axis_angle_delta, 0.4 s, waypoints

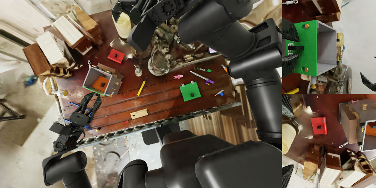R 560 142 308, 31 53 -79, 57 57 60, 95. L 349 379 197, 75 -54 -38, -59 -81 0, 28. Camera 288 136 700, 1 1 -100, -25 -97 -1

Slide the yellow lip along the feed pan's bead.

right position: 0.0 0.0 0.0; rotation: -0.78 -0.46 0.42 0.1
left position: -3.7 2.6 2.1; rotation: -0.72 0.65 0.25 6.5; gripper: 5.5
